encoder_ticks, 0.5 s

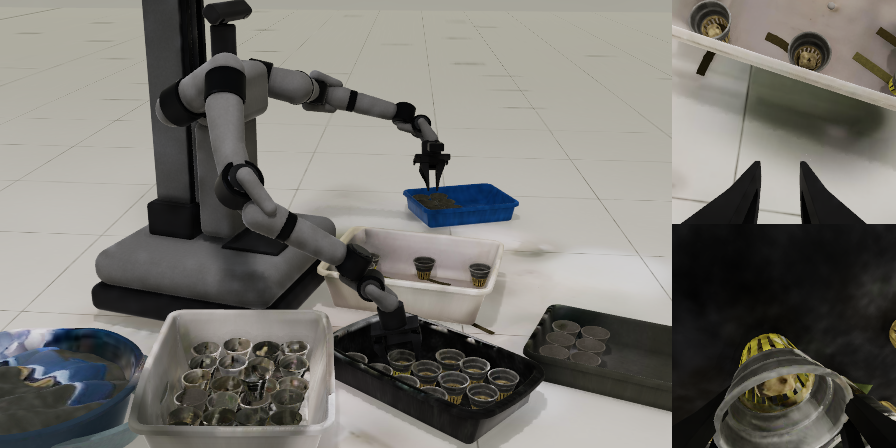R joints -29 33 -48 -69 -44 7 -47, 509 -229 43, 25 -1 -97, 92 31 23, 55. L joints 12 80 15 -89 25 -7 -77, 394 462 223, 21 -54 -82, -93 -37 0, 22. Camera 890 -1644 893, -33 88 -34, 94 35 0
1722,2426,1497,1266,1547,2130,1515,55,2189,2954,2217,1033,2328,1972,1172,22

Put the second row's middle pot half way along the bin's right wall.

1678,2513,1454,1124,1608,2190,1460,14,2189,2954,2217,1033,2328,1972,1172,22
